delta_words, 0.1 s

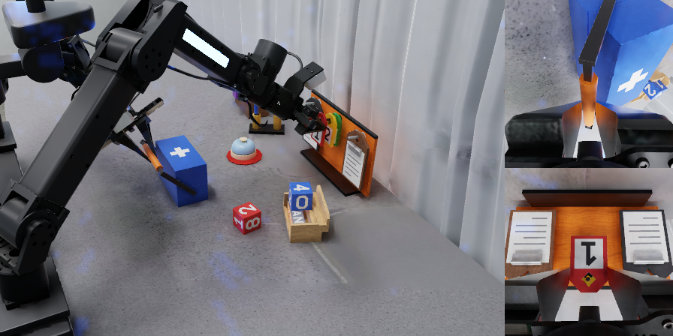R 135 479 954, 74 58 34, -41 -1 91, 43. L -205 517 883, 61 68 -41, 79 -48 38, 14. Camera 611, 0 53 85, 100 0 0

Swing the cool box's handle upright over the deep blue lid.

R right 0 tipaway 0 close 10 L right 19 up 14 away 9 tipaway 1 tipright 1 close 8
